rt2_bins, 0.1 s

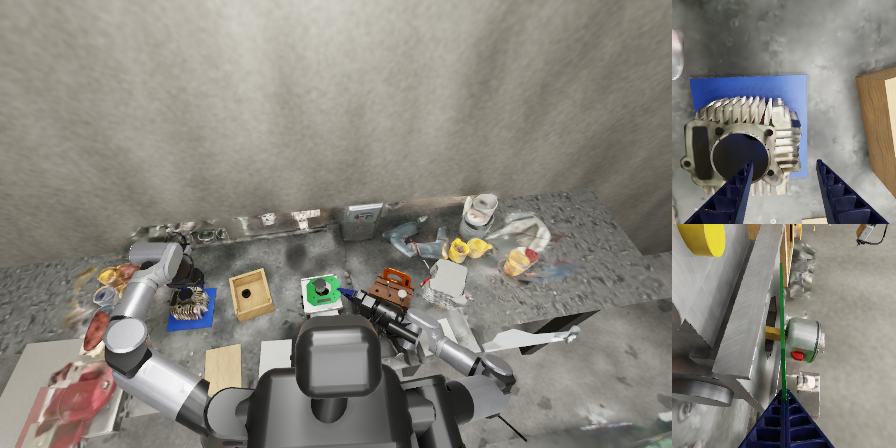R 424 -43 103, 51 85 -11, -1 14 99, 2. L 445 473 137, 18 2 -98, 6 -100 -1, 52. Camera -106 -21 1155, 62 -2 -78, -5 -100 -1

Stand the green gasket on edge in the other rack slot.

0 128 129 132 128 128 128 255 128 128 128 128 128 128 127
